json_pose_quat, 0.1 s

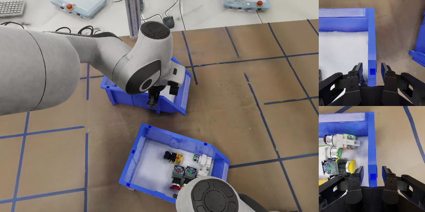R 130 -85 108, 0 0 -100, -88 47 0, 36. L 495 -45 116, 0 0 -100, -94 35 0, 36. Camera 130 5 777, 45 -8 -89, -15 -99 2
{"right": {"position": [0.130, -0.085, 0.108], "rotation": [0.001, -0.516, 0.857, 0.000], "gripper": 0.036}, "left": {"position": [0.495, -0.045, 0.116], "rotation": [0.002, -0.572, 0.820, 0.000], "gripper": 0.036}}

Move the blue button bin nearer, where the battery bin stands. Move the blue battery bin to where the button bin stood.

{"right": {"position": [0.131, -0.086, 0.134], "gripper": 0.051}, "left": {"position": [0.496, -0.045, 0.143], "gripper": 0.051}}
